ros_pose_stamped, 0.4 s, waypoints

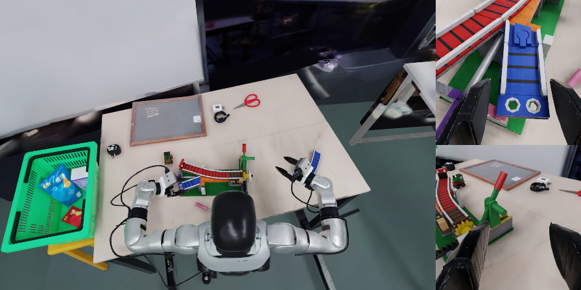R 302 -206 175, 65 74 -17, 75 -66 0, 54. L 249 197 88, 30 -80 -52, -93 -37 4, 51. Camera -153 31 1095, 51 2 -86, -1 -100 -2
right_pose: {position: {x: 0.3018, y: -0.2063, z: 0.1753}, orientation: {x: -0.699, y: -0.315, z: -0.584, w: 0.267}}
right_gripper: {position: 0.0541}
left_pose: {position: {x: 0.2487, y: 0.1975, z: 0.0878}, orientation: {x: 0.728, y: -0.479, z: 0.397, w: 0.288}}
left_gripper: {position: 0.0510}

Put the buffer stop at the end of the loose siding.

right_pose: {position: {x: 0.3019, y: -0.2067, z: 0.1754}, orientation: {x: -0.699, y: -0.316, z: -0.586, w: 0.263}}
right_gripper: {position: 0.0546}
left_pose: {position: {x: 0.2489, y: 0.1947, z: 0.0916}, orientation: {x: 0.718, y: -0.486, z: 0.403, w: 0.291}}
left_gripper: {position: 0.0509}
